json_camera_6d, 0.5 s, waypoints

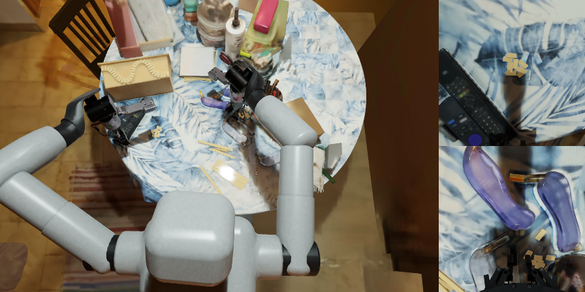R 64 -144 1230, -1 29 96, 76 -62 20, 17. L -367 -40 1153, 0 29 96, 45 86 -26, 16. Camera 1177, 0 -29 -96
{"right": {"position": [0.064, -0.144, 1.230], "rotation": [-0.652, -0.726, 0.217, 0.758, -0.622, 0.199], "gripper": 0.017}, "left": {"position": [-0.367, -0.040, 1.153], "rotation": [0.895, -0.426, 0.130, 0.446, 0.856, -0.262], "gripper": 0.016}}

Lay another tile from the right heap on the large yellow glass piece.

{"right": {"position": [0.072, -0.151, 1.234], "rotation": [-0.625, -0.748, 0.224, 0.781, -0.595, 0.191], "gripper": 0.018}, "left": {"position": [-0.366, -0.041, 1.153], "rotation": [0.895, -0.426, 0.130, 0.445, 0.856, -0.261], "gripper": 0.015}}
